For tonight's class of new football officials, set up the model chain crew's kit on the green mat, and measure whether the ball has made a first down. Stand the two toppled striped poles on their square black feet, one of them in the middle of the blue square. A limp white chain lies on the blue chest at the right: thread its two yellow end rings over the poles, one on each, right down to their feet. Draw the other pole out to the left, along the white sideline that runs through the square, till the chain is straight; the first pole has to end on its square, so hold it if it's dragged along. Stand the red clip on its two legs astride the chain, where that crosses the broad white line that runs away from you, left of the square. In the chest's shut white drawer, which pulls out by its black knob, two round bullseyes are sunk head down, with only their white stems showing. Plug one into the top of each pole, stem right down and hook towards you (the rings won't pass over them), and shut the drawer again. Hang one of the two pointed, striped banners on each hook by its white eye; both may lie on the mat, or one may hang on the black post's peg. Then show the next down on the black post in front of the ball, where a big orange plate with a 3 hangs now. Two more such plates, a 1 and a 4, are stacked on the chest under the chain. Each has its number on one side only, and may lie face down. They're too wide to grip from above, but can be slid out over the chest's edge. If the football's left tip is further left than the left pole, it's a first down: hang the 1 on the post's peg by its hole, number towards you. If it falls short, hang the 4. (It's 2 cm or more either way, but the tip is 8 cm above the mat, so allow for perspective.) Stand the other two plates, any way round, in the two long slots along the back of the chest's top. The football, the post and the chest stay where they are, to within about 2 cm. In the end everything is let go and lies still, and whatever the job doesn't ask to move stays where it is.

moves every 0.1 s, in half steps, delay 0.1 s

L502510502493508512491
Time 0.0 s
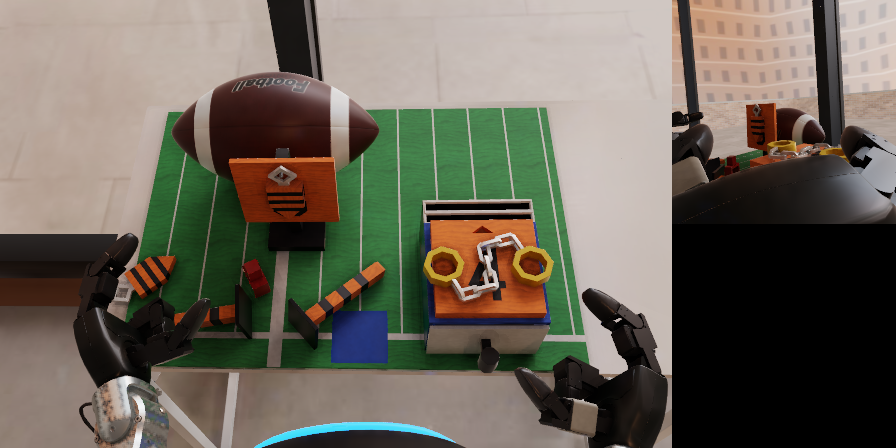C559 R544652311434466567569507572095e533652232 L446651327560466572425509566098e459656246

L504518502487514525491
L506526504482520535488
L508528504482520537491
L504528504482520537488
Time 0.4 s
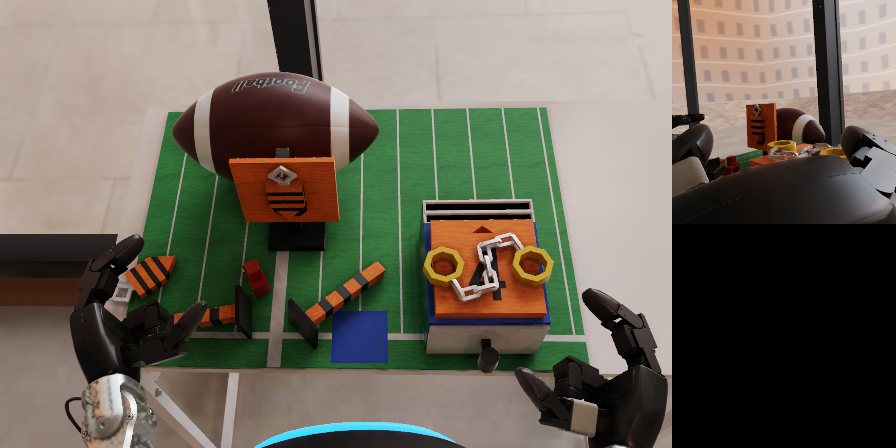C559 R544652311434466567569507572095e533652232 L446654327569480569430503571089e455655246

L504524506482520537491
L502524506484518537488
L502524506484518537491
L502524506484518539488
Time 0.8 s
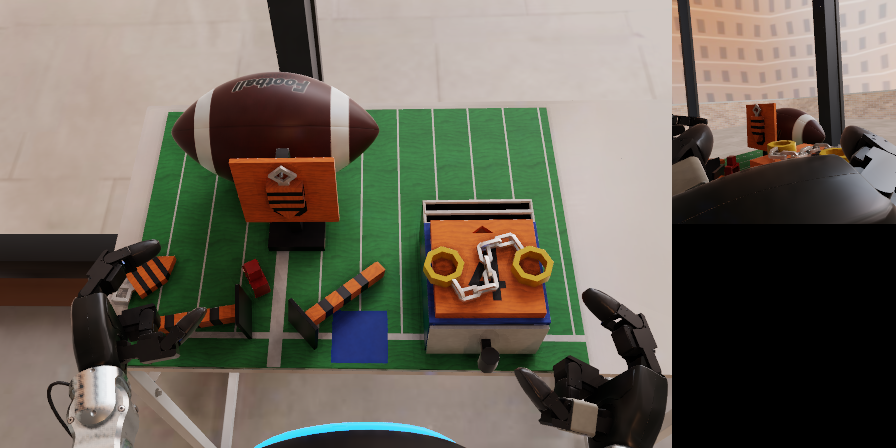C559 R544652311434466567569507572095e533652232 L447658327579500562438497579079e449654246

L500522506484518541491
L500522506484518539488
L500522506484518539492
L500522506486516539488
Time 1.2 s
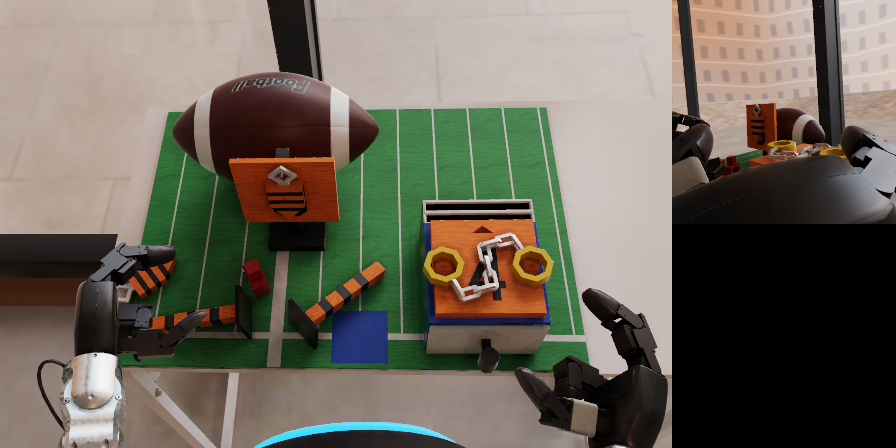C559 R544652311434466567569507572095e533652232 L448662328583527549451492587066e443651248

L498524506486516541491
L498524506486516541488
L498522506484518541491
L498522506484518539490
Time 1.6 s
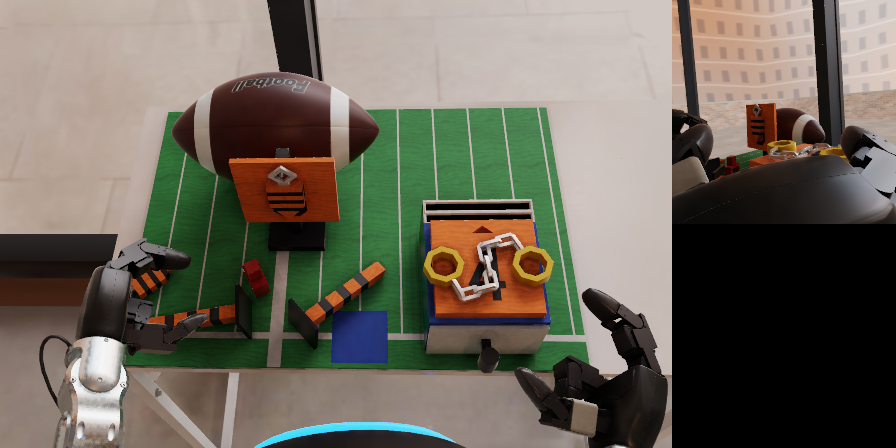C559 R544652311434466567569507572095e533652232 L449667328579550536464490593054e438649251

L496524506484516539493
L496524506484516539495
L494524506484516541500
L494522506486514539500
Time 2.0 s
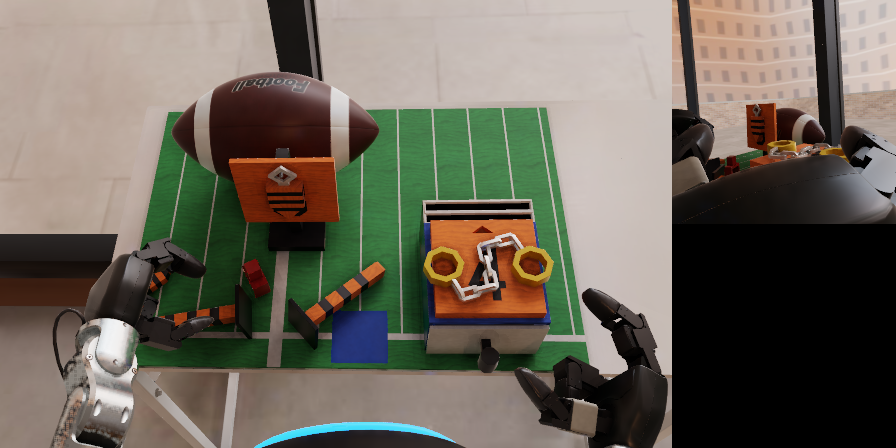C559 R544652311434466567569507572095e533652232 L450671329570569520478493597046e435646255

L492520506486512535500
L490514506491508530500
L488510505491506528500
L488510505493506526500
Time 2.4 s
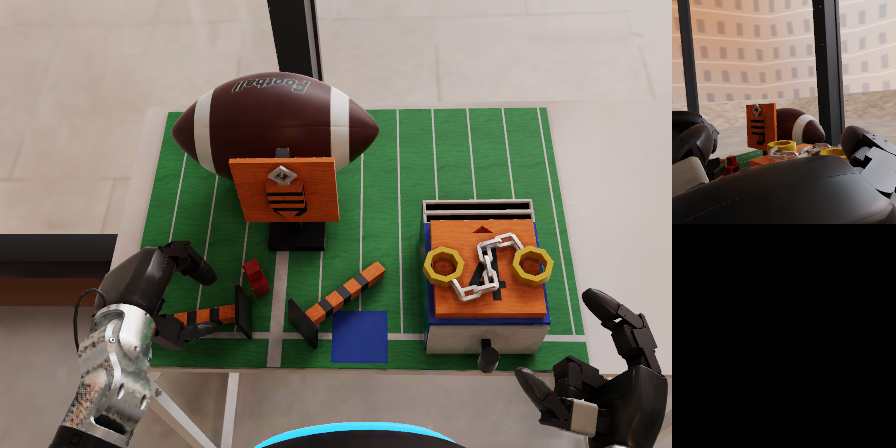C559 R544652311434466567569507572095e533652232 L451675328557582508489499599046e434644259

L488506507493506526500
L486504507495504522500
L484502509497502520500
L484498509499500512500
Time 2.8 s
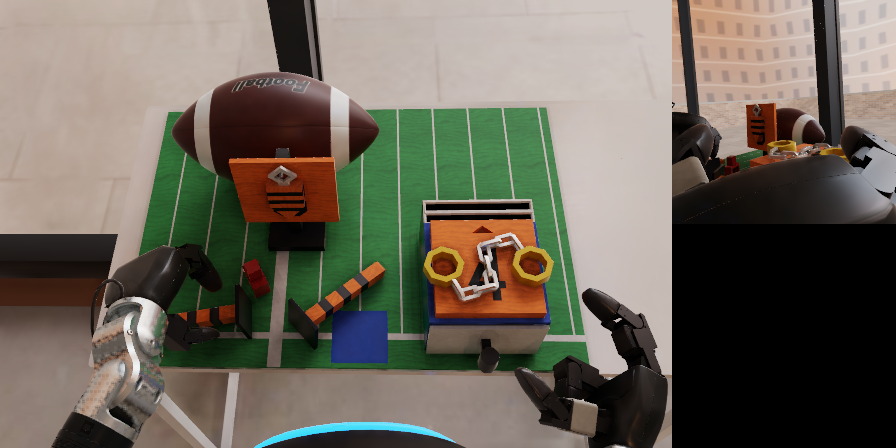C559 R544652311434466567569507572095e533652232 L452678328548588500494503600046e434643262

L484492509502498508500
L483488511504496504500
L485486511506496504500
L485486513506496504500
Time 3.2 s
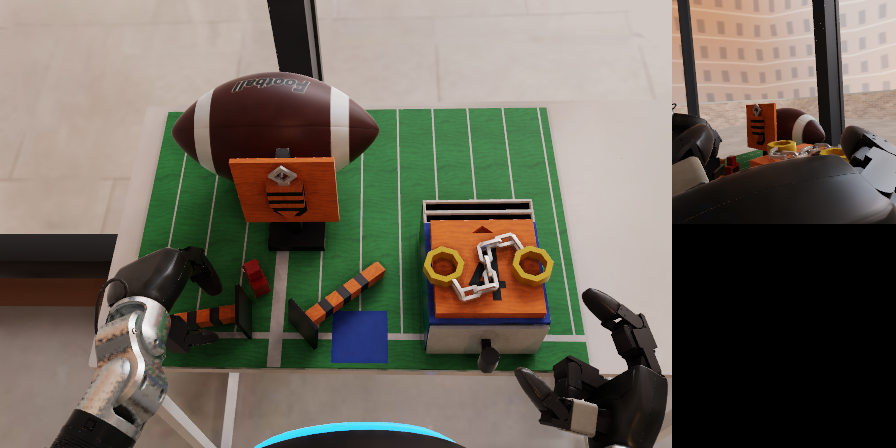C559 R544652311434466567569507572095e533652232 L452679328544590497496505600046e433643263

L485486513506496504500
L487488511504496502500
L492492506
L494496504
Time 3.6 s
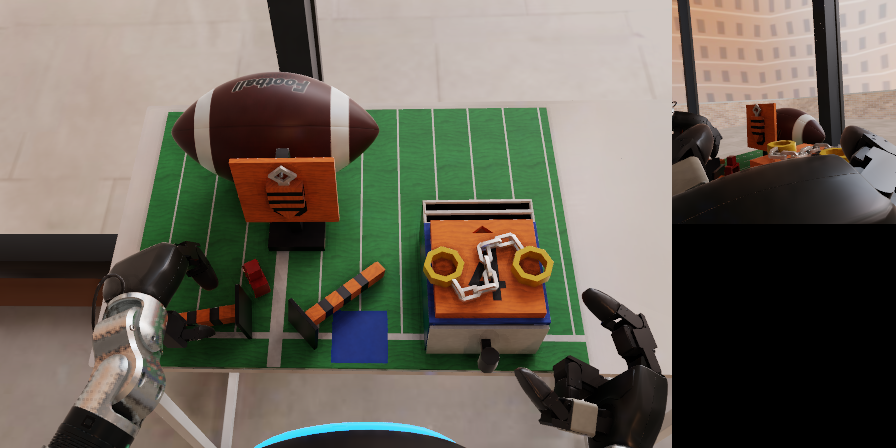C559 R544652311434466567569507572095e533652232 L450678329543590499495503600046e433642263

hold
hold
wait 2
L504514500
L508526498
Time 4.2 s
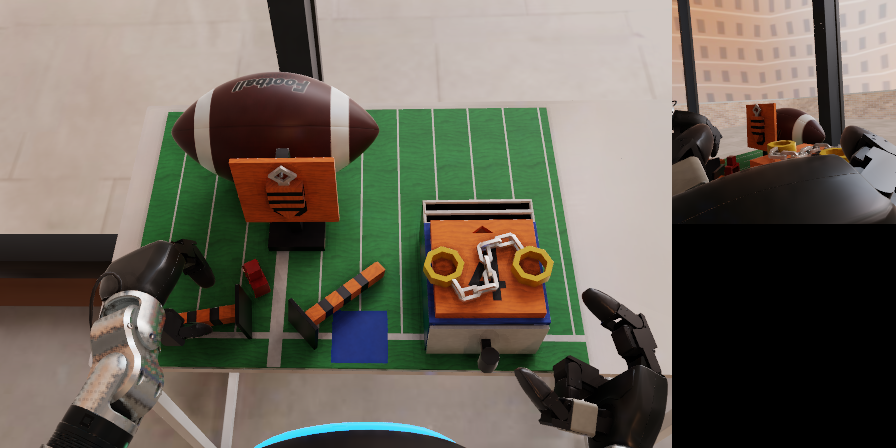C559 R544652311434466567569507572095e533652232 L450677329543590500494503600046e433642263

L510530498
L508524496
L506522494
L506522494
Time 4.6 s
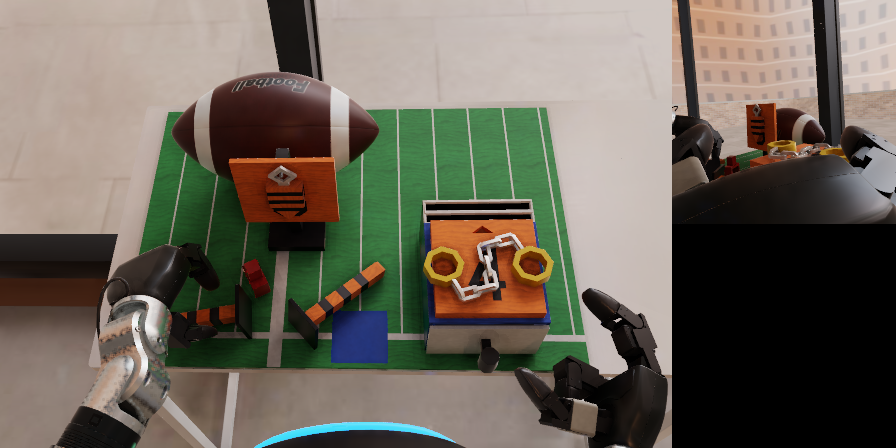C559 R544652311434466567569507572095e533652232 L450680330543590501493502600046e435643263

L508524494
L508526494
L508520494
L508518494
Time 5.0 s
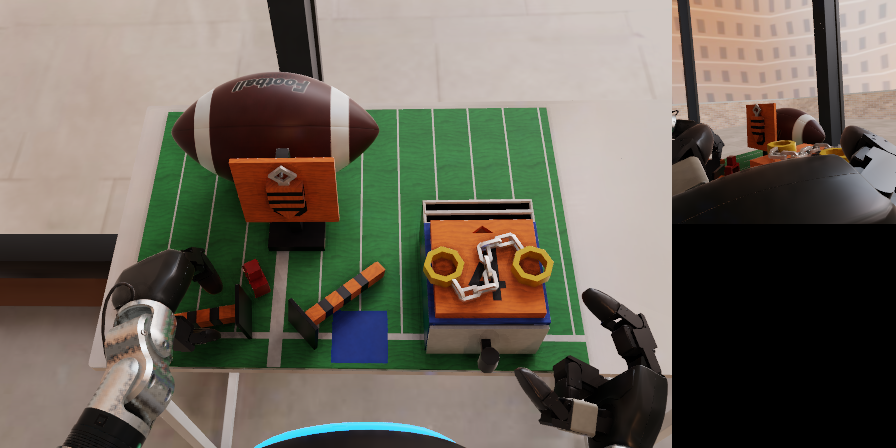C559 R544652311434466567569507572095e533652232 L451683330543590501493502600046e436644264

L508518494
L508516494
L506512494
L504508494
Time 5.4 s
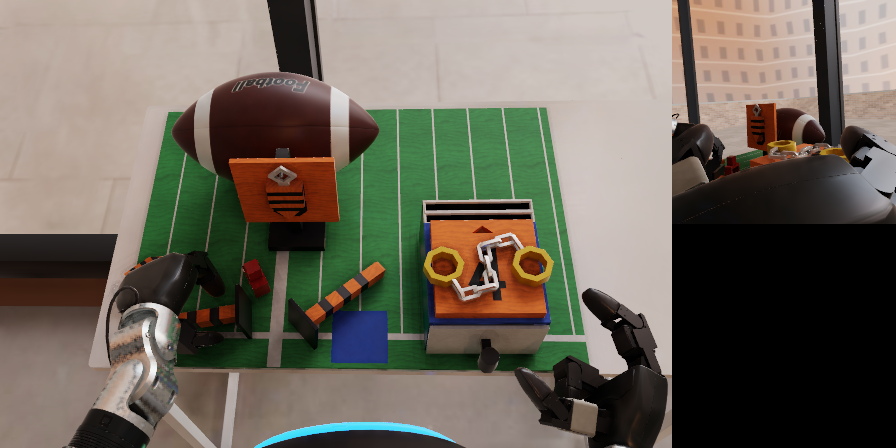C559 R544652311434466567569507572095e533652232 L451685330543590501493502600046e436645264

L506506494
L506506494
L506506494
L504506496
L502504498
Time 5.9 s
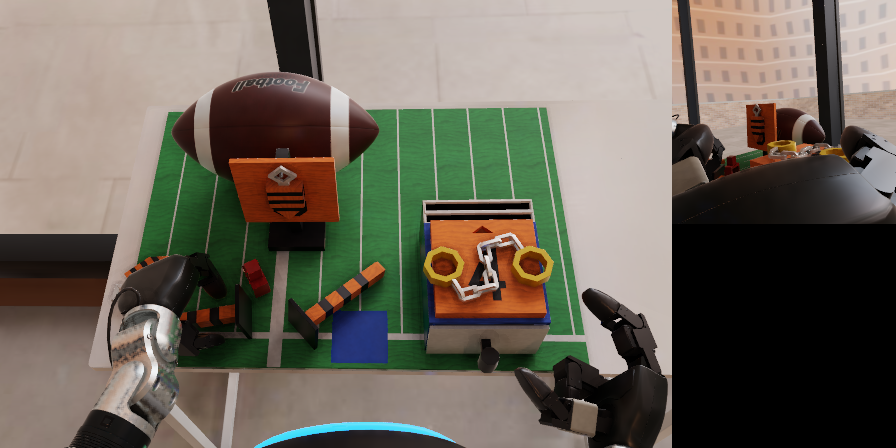C559 R544652311434466567569507572095e533652232 L452685329543590500494503600046e437645263

hold
hold
hold
L500500498500500500460
L500500500500500500460
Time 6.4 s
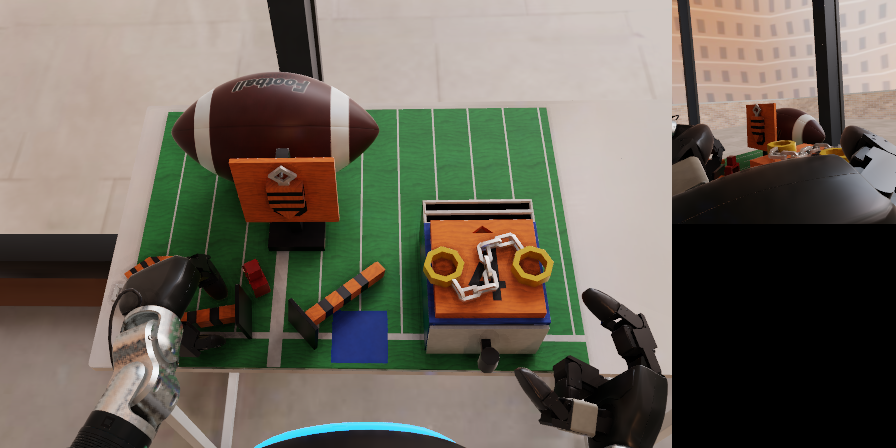C559 R544652311434466567569507572095e533652232 L452686329543590500494503600040e437645263

L500500500500500500468
L500498502500500500485
L502498502500500500489
L500498502500500500489
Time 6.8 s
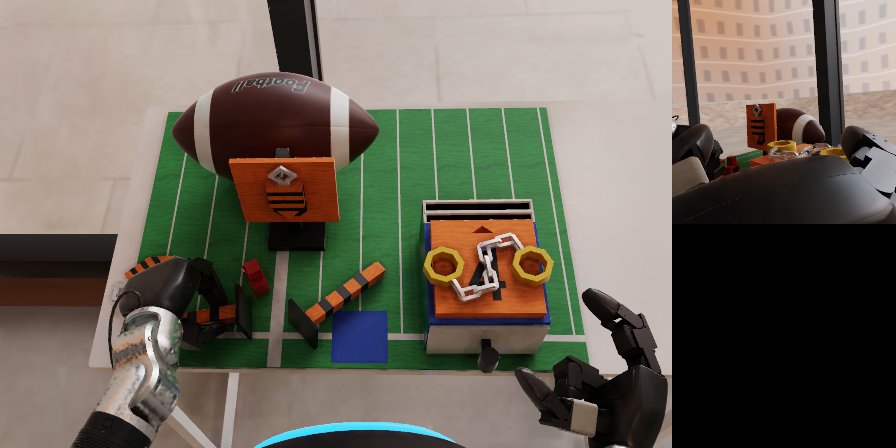C559 R544652311434466567569507572095e534652231 L452686329543590500494503600015e437645263

L500498500500500500489
R484500497501490488495
R468500493499480474495
R457502488500474464492 L500482500502502500490
R455502486500472462494 L500464500
R455504488500472462491 L496458500508506508490
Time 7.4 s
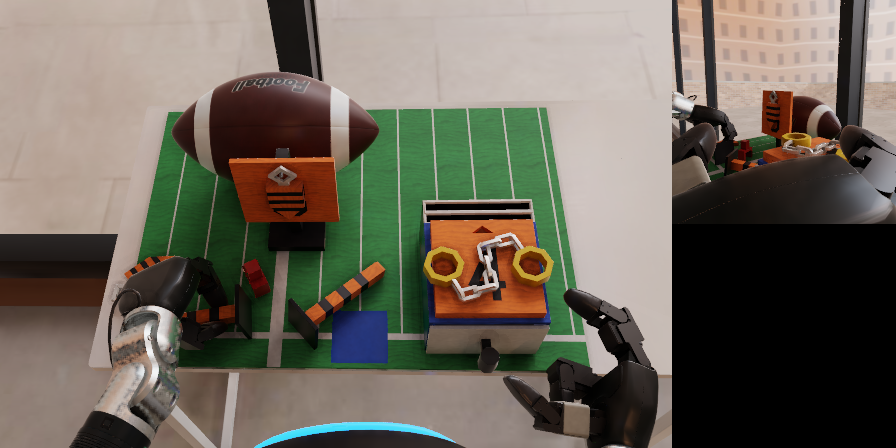C559 R539653310423476559561498579091e536651230 L452685329543591499494503600015e436644263

R457504488500470462493 L492462498513508513490
R455506488502472462490 L490472496519516523490
R455506488502472462493 L492480494523520527490
R452508490502472464491 L494484494527524529490
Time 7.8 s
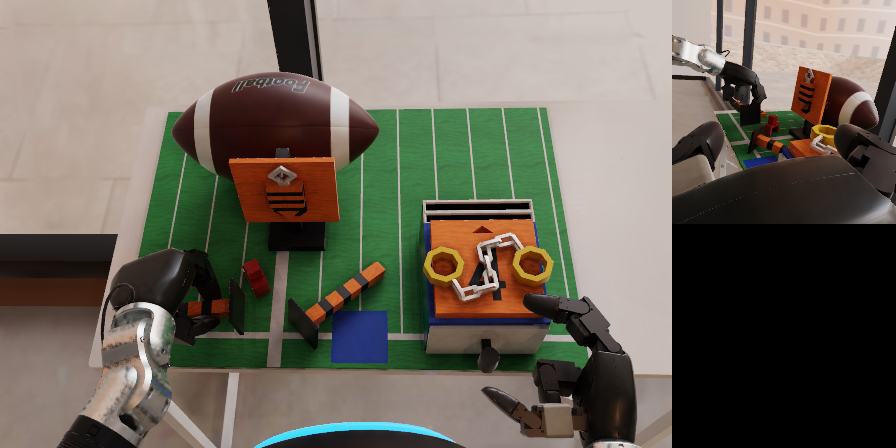C559 R531653308411495545545486588081e540650230 L451679328535594503501496600015e433643261

R450508492502470464493 L496486494527526529490
R444508497502470464490 L496486496529526529490
R440506499502470464493 L498486498529526529490
R436506501504472464490 L500488498529526529490
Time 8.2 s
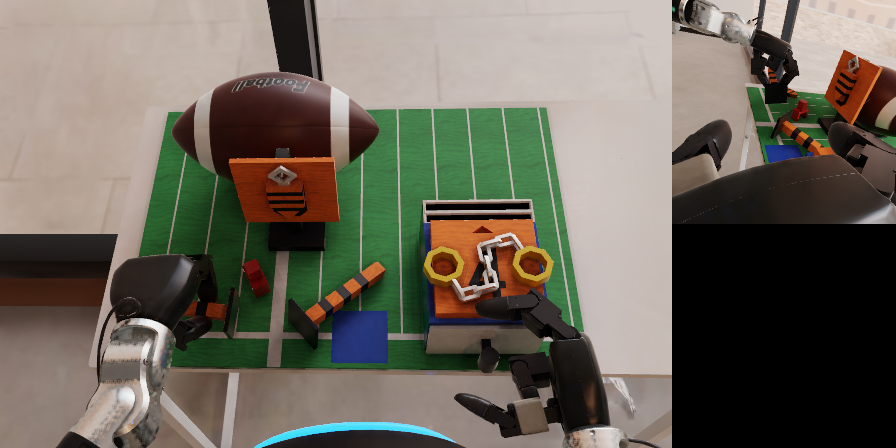C559 R522654307405514528524478594071e544650232 L450677327519597514517483597015e430641258

R434508503504472464493 L500488500527526529490
R432506507504470464491 L500490500527526529490
R432506509504470462493 L498492500527526529490
R433510511504472462490 L498494498527526529490
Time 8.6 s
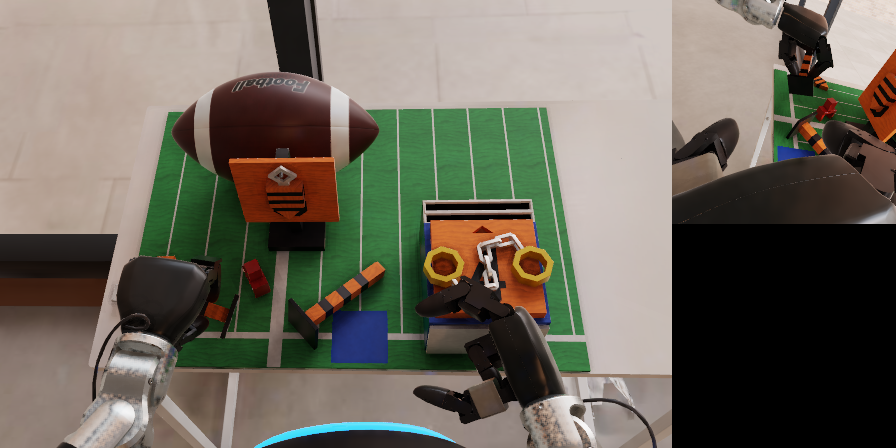C559 R510654308406533511501472596062e546652239 L450675328506596527536473589015e428639256

R435512513504474462493 L494494498527524529490
R441514521504474462490 L494496498527524529490
R445520528502474462493 L494496498527524529490
R450528536502476460493 L496498498527526529490
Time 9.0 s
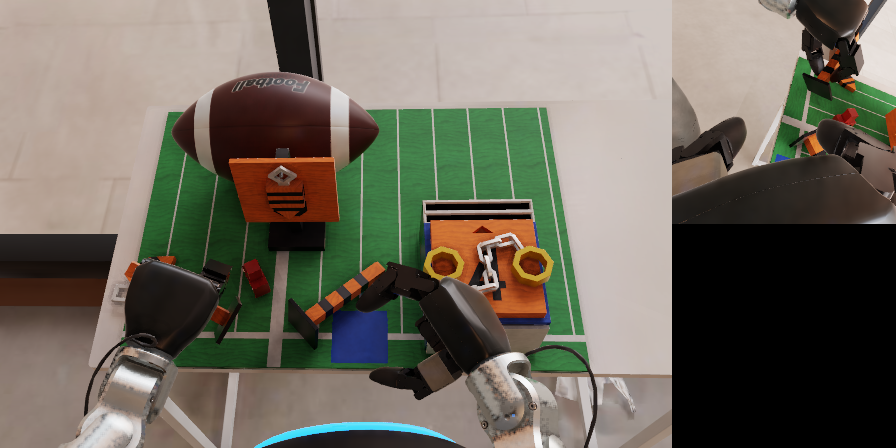C559 R498655311415552496478470593052e546653251 L450673328495591542554467577015e427638255

R454532540500478460500 L496498498527526529490
R462540548500480458500 L494500496525526529490
R467544555500480458500 L494500498525526529490
R477554559500482456500 L494500498527526529490
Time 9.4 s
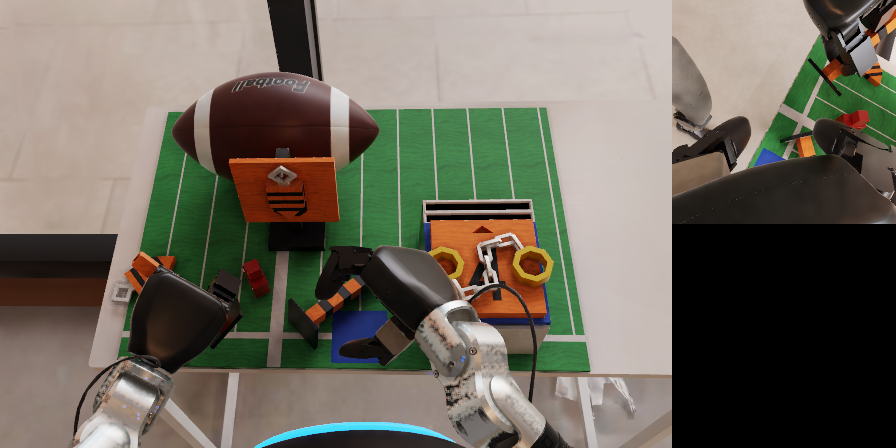C559 R489659318431570485458477587047e544651267 L450673327489582556571467562015e426637255

R483556557500484458500 L496500498527524527490
R494542542499492470500 L494498498519516519490
R500536534499494476500 L492498500517512517490
R503532532501494480500 L494498502515512515490
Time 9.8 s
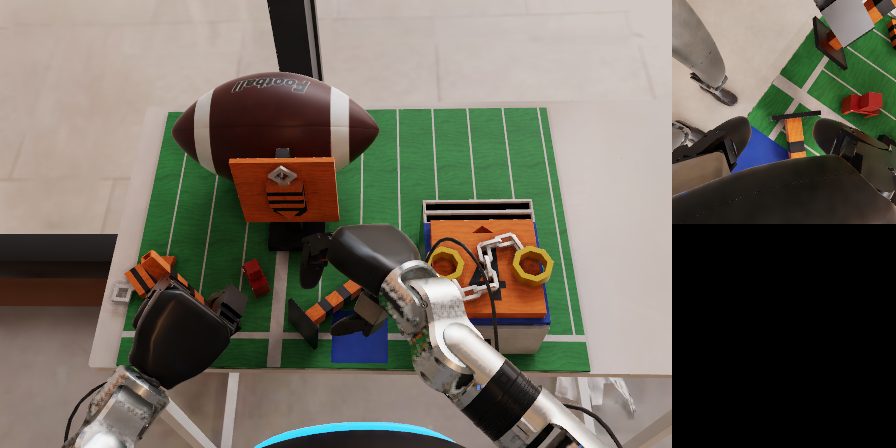C559 R486668326449583478445488583047e540647278 L451673327487572568583471548015e426637255

R500528536503492480500 L492498502515512515490
R503522530503494484500 L494498500514510511490
R503516526503496488500 L494500500515512513490
R503510522502498490500 L494500500517514515490
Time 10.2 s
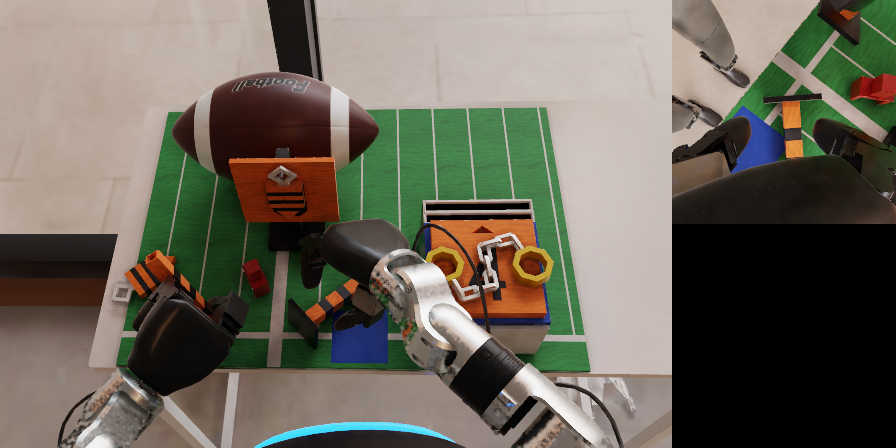C559 R486674329460588475440496580047e537644282 L451673326487566574589474538015e426637256

R501506522502498492500 L492502500515514517490
R501500520504500494500 L492500500511510513490
R499494516 L492502500515512517490
R499490514 L494502500521518521490
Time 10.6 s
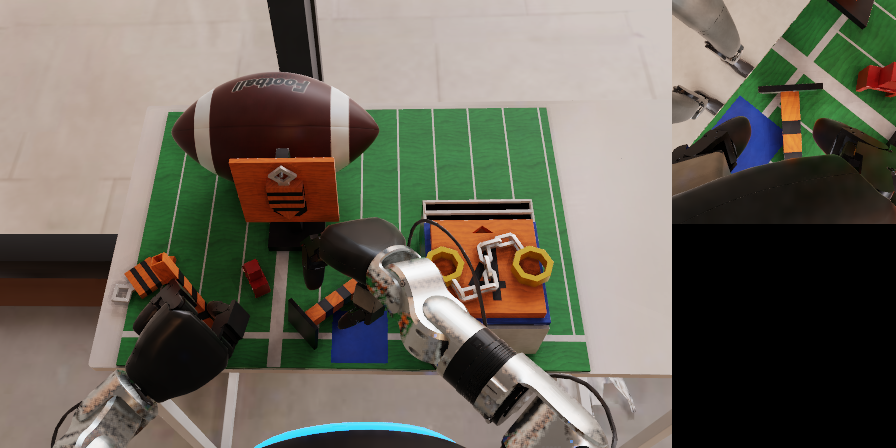C559 R486677331465590473439499579047e536643284 L451673326488559580593479530015e427637256

R499486514 L492504498527522527490
R499486514 L492506498527524527490
R499486514 L492508496525524527490
R499488512 L492508496523522527490
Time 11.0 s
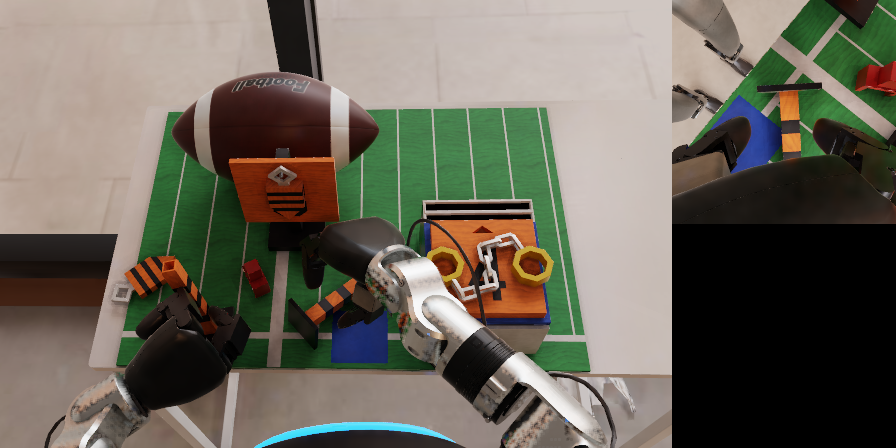C559 R486677331465590474439499579047e535642284 L451674326493545589599490513015e428638258

R500492508 L492506496517516521490
R502496504 L494504498513512515490
L494502498508506508490e499494514
L494502500e498492510
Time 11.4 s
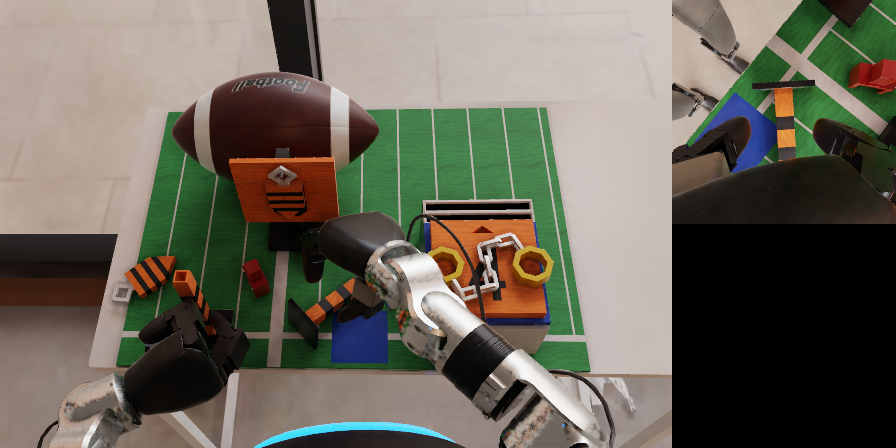C559 R486676332465590476439498580047e535642284 L451674325499535594600501501015e429639260

L490502498
L490504498
L490500500
L490500500
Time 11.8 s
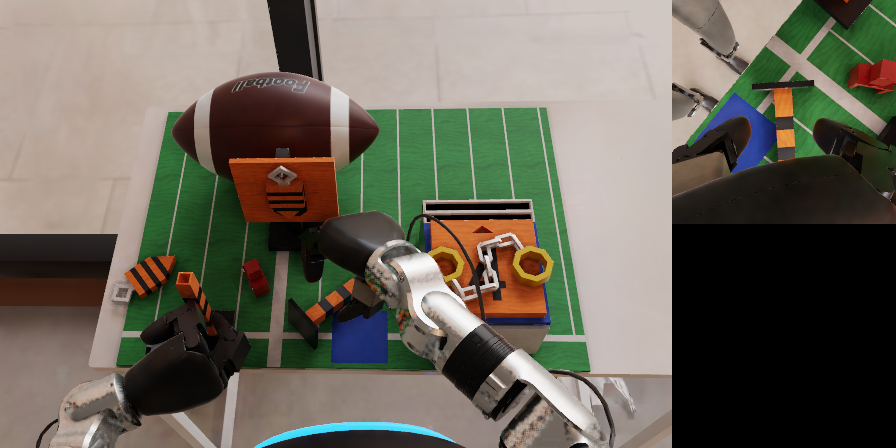C559 R486676332464590476439497580047e535642284 L452675325500534594600502499015e429639261

L492500500
L494500500
L496502500
hold
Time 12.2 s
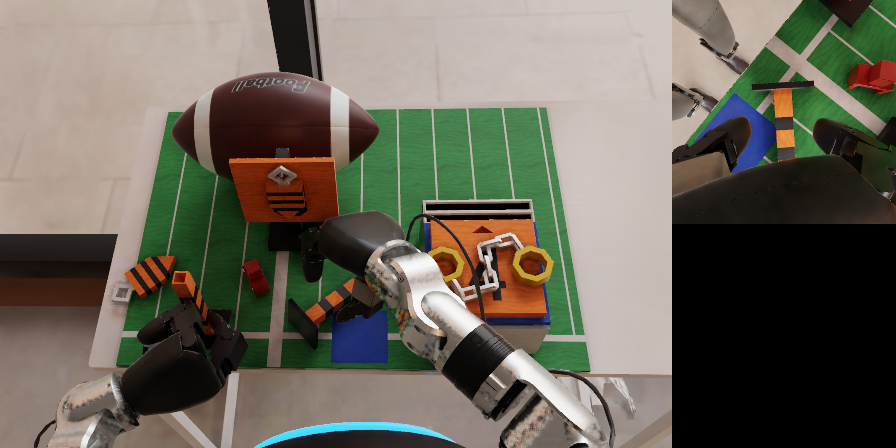C559 R486676332464590476439497579047e535642284 L451674325499534594600502501015e429639261

hold
hold
hold
L502508502
L502516502
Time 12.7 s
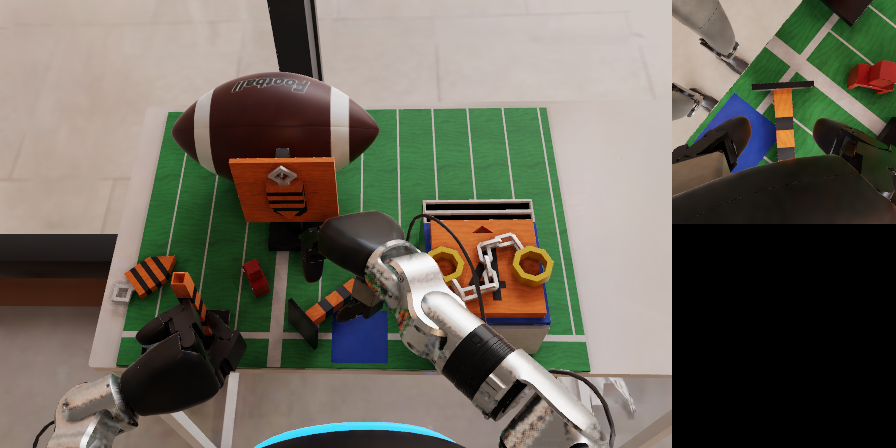C559 R486676332464590476439497579047e535642284 L450675325498534594600503501015e429639261

L498520504
L496516506
L496512508
L496512508
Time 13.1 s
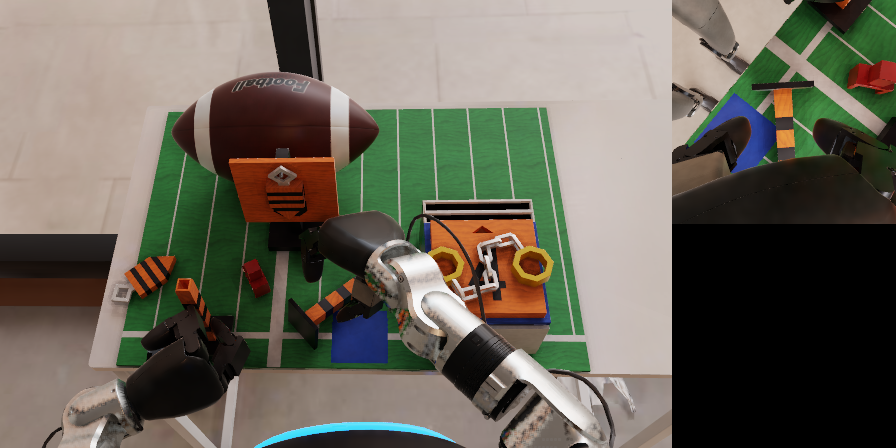C559 R486676332464590476439497579047e535642284 L451679325499535594600502501015e432641262

L496506508
L498504506
L498504506
L502502506
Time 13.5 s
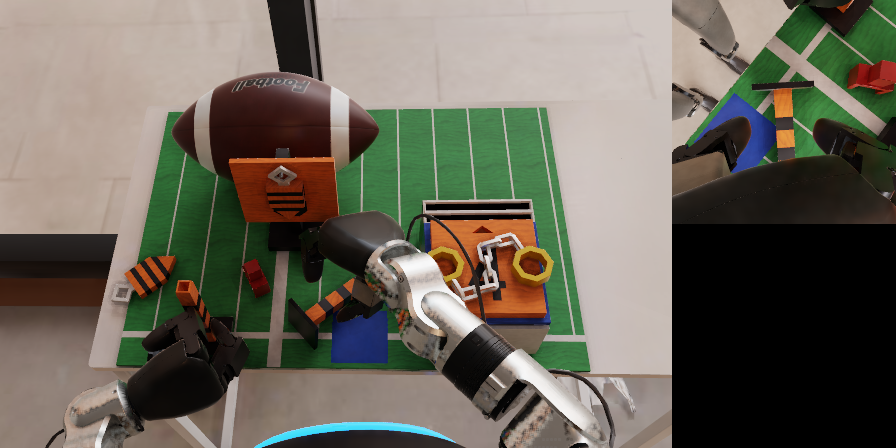C559 R486676332464590476439497579047e535642284 L450680325498534594600502501015e434643263

L500502504
hold
hold
L500502502498500500531
L500502502498500500531
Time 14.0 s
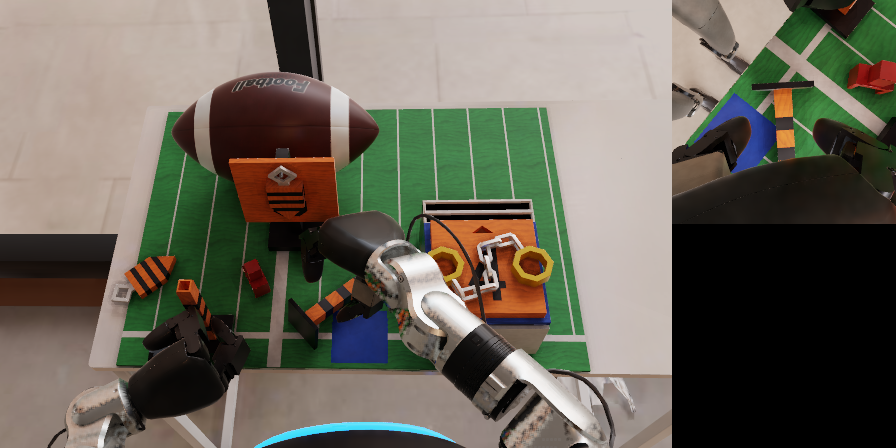C559 R486676332464590476439497579047e535642284 L450680326498534594600502501015e435643264

L500502502498500500527
L502502500500502500518
L502502500500502500512
L502500500500500500509
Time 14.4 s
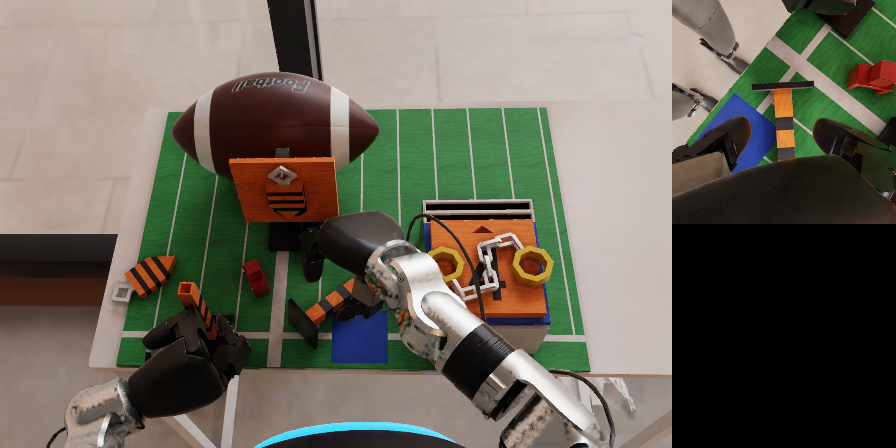C559 R486676332464590476439497579047e535642284 L450681326499534594600502501032e435643264

L500498500500500500507
L500498500500500500507
L500502498500500500506
L500502498500500500506
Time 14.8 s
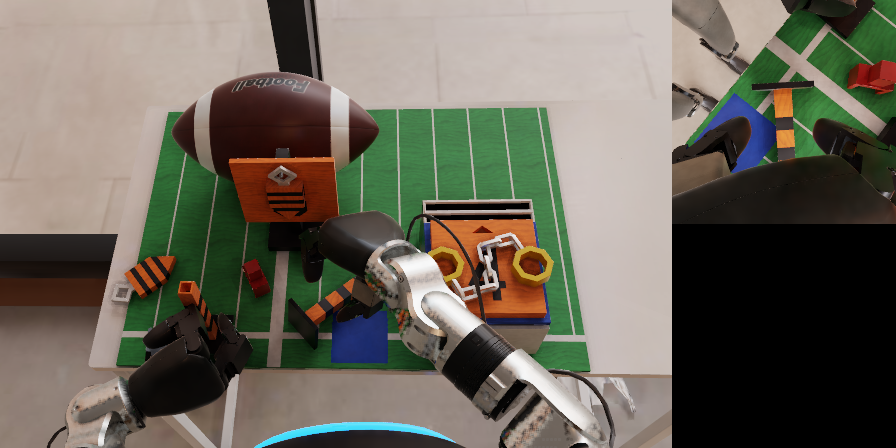C559 R486676332464590476439497579047e535642284 L450680326499534594600502501035e435643264

R496518498 L501486476498500500506
R492534494 L500468454498498498505
R492544492 L510458448494498492506
R494542492 L526460461493494484506
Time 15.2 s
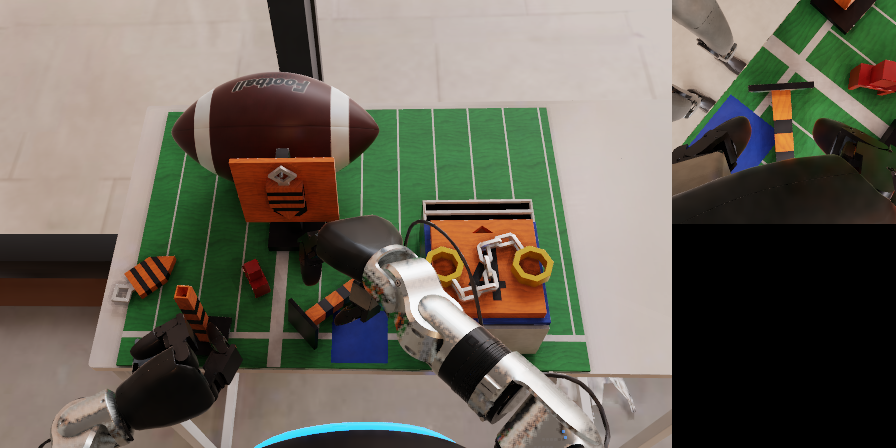C559 R485678332464590476440497580047e534642284 L448679323496536593600503503036e430640260

R496532494 L527466479485486477508
R498524496 L523472489477482473508e476468489
R500514496 L518474499471480471509e480466497
R500510496 L514476501469478471509
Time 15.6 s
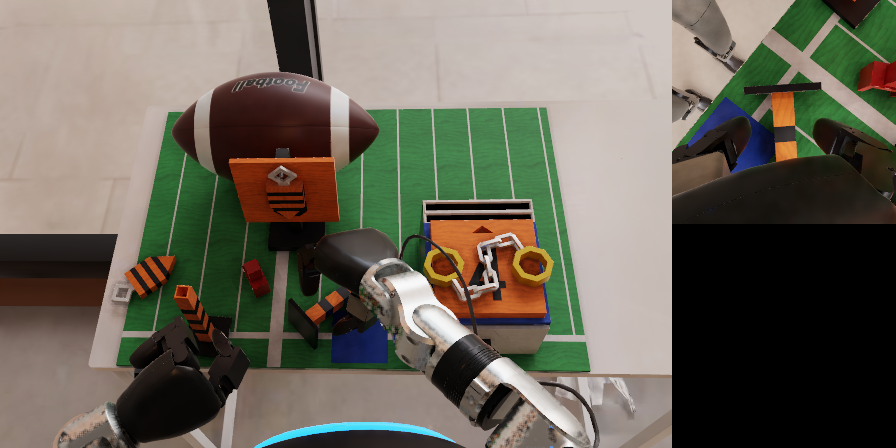C559 R484683331464590476440497580047e532643283 L451672318494545589599492511038e424634254

R498504498 L514474503467478470510
R500504498 L512468507469478473509
L508464510469478473509
L507460512471478473508
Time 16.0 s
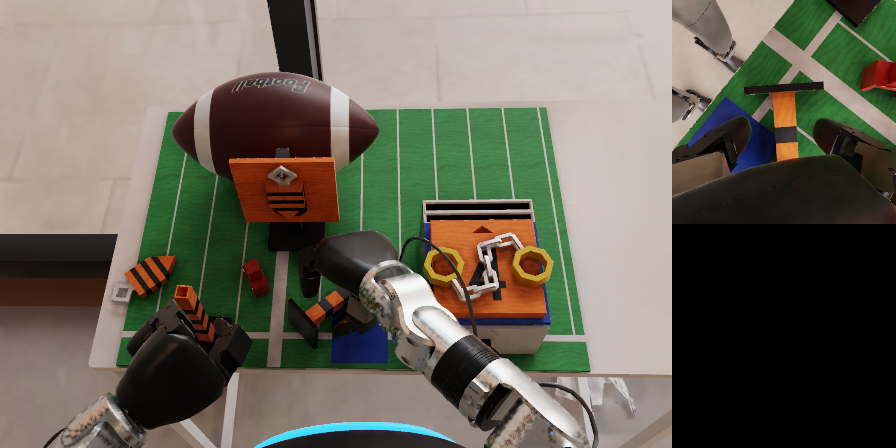C559 R484684331464590476440497580047e532643283 L452668318490563577594480528042e421628254

L509456512469480473509
L512452511469482473509
L516448509469482473510
L518448509467484472509
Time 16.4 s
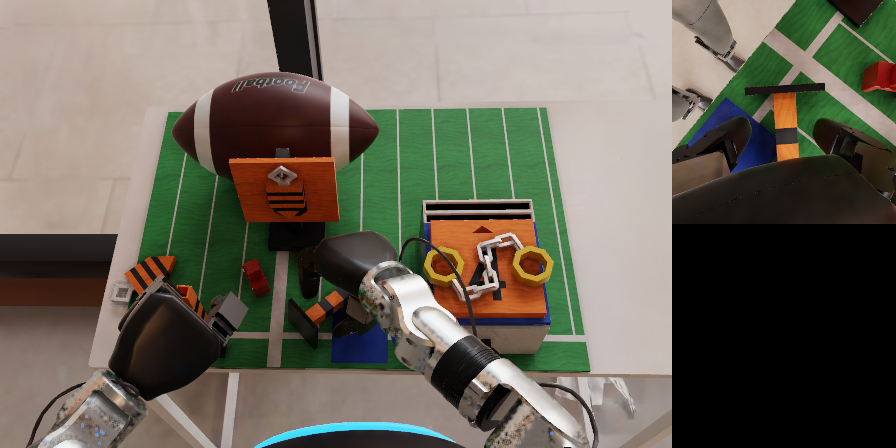C559 R484684331464590476439497580047e532643283 L452662320492578562586474544045e419622255

L519446513467484472510
L517446515467486474509
L515450523467486472508
L513452527469486473507
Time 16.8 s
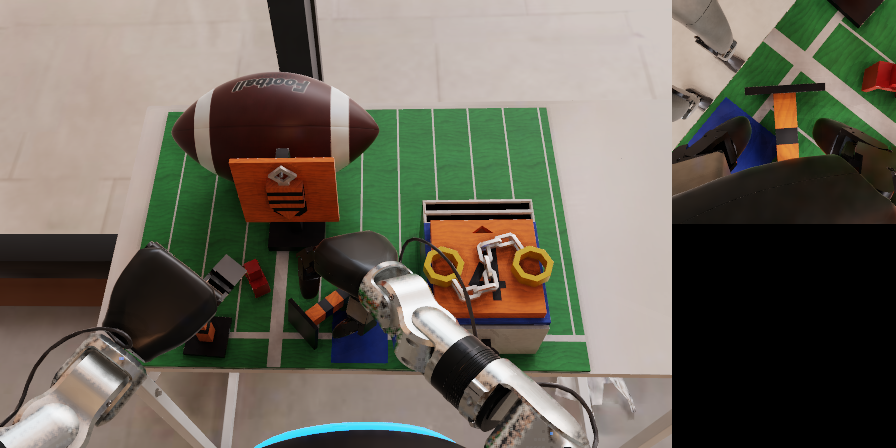C559 R484684331464590476439497580047e532643283 L455655322499590544577472558049e418617257

L508458538469486473506
L504464544471486475506
L502474536481490481506
L499480532485492485505
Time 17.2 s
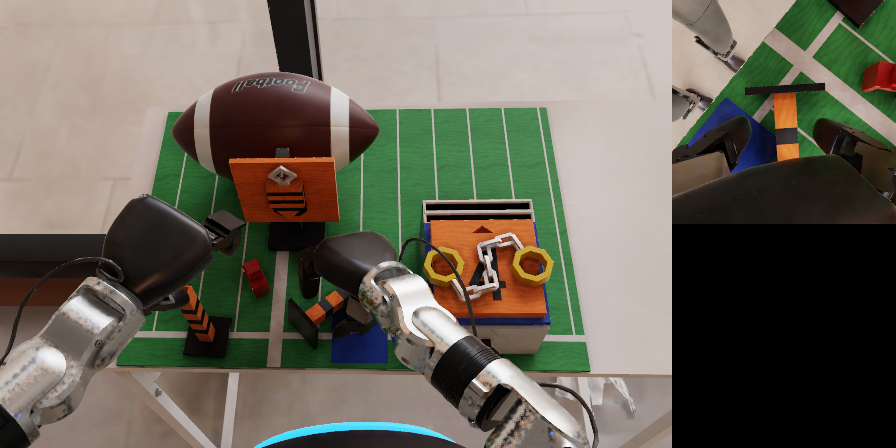C559 R484684331464590476439497580047e532643283 L457649328511596526567473569051e419616262

L499482530488494489505
L501478532490494490505
L499480526494494492505
L499482524496494492505
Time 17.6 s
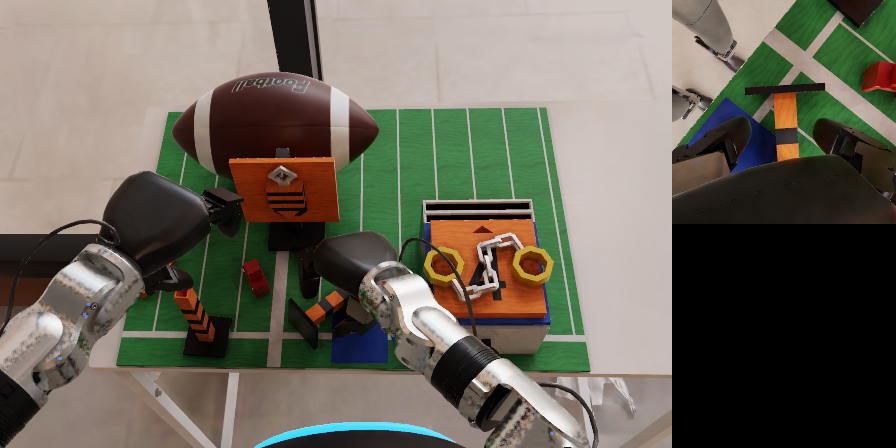C559 R484684331464590476439497580047e532643283 L457649332517597517563476574051e421618266

L499482518498496494505
L499482520498496496505
L499480520498496496505
L501480524498496494505
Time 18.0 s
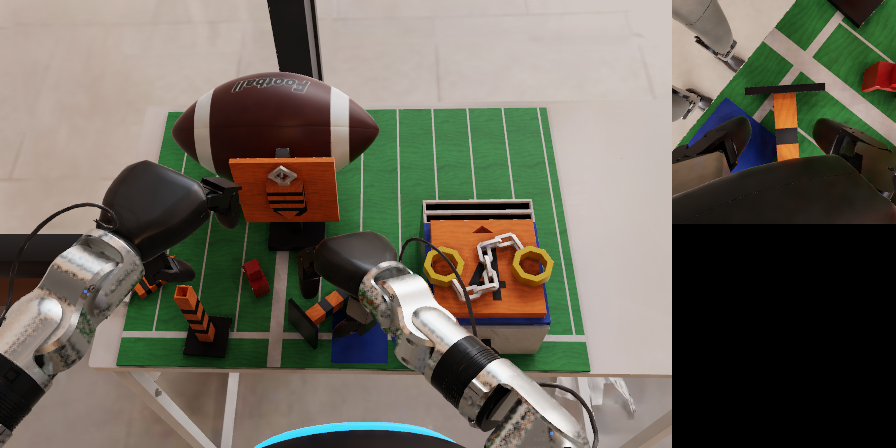C559 R484684331464590476439497580047e532643283 L457648334519597513560478577051e422618268

L499482516500498496505
L499484512502500498505
L500486508504500498505
L500486508506500498505
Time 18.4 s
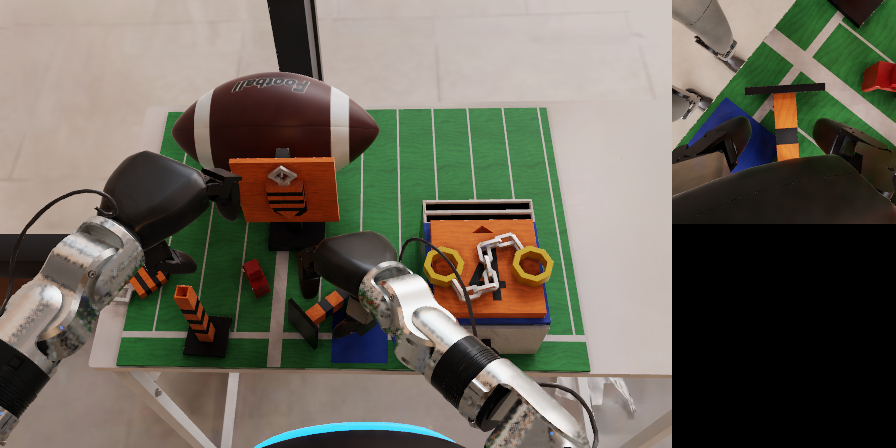C559 R484684331464590476439497580047e532643283 L457648336521597511559479578051e422618270

L500486506506500498505
L500484506506500498505
L500486506504498500505
L500490504504498500505
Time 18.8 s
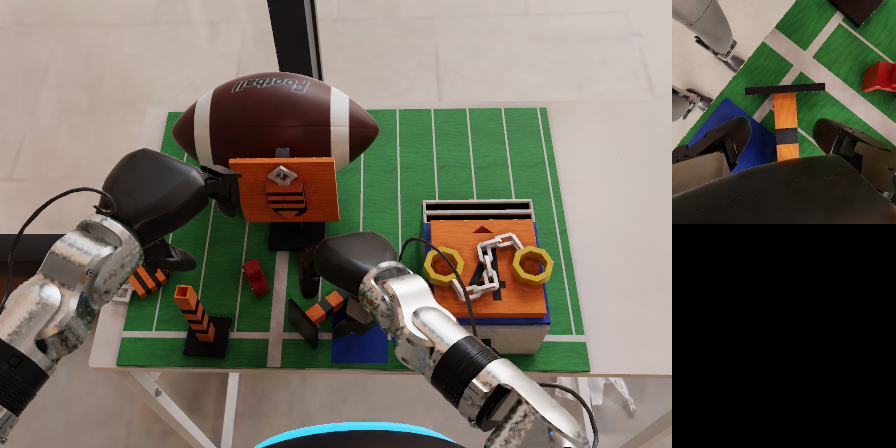C559 R484684331464590476439497580047e532643283 L457647336521597512559478577051e423618270

L500494502502500500505
L500496502502500500505
L498500502500500500505
L498500502500500500505
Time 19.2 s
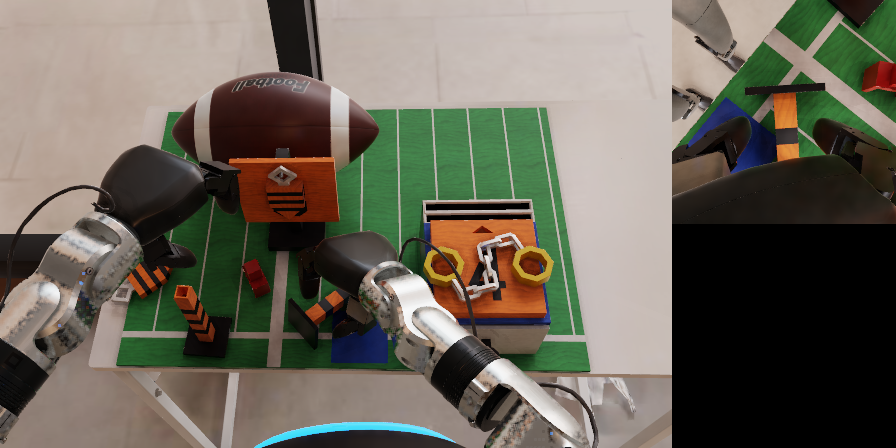C559 R484684331464590476439497580047e532643283 L457646336522597513559476577051e423618270

L498500500500500500505
L500500500500500500505
L500500500500500500505
L502500500500500500505
L502500500500500500505
R500500500498500500460 L502500500500500500505
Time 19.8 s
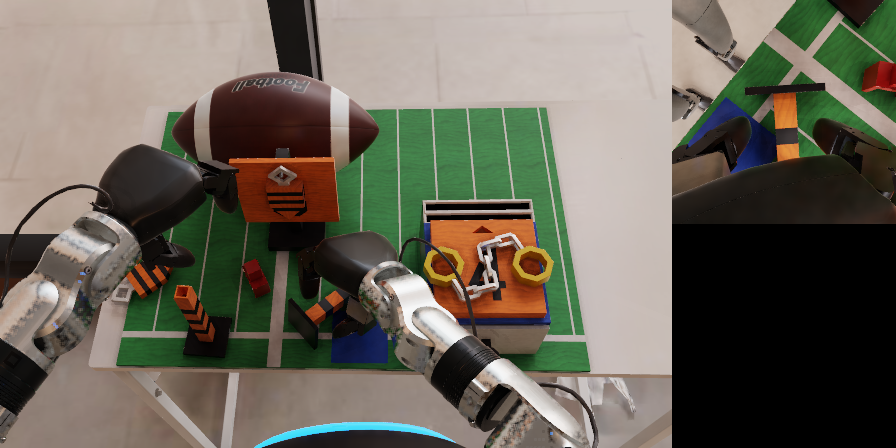C559 R484684331464590476439497580047e532643283 L457646336522597513559477577051e422618270

R500500500498500500460 L502500500500500500505
R500500500498500500466 L500500500500500500505
R498498502500500500484 L500500500500500500505
R498496502500500500489 L500500500500500500505
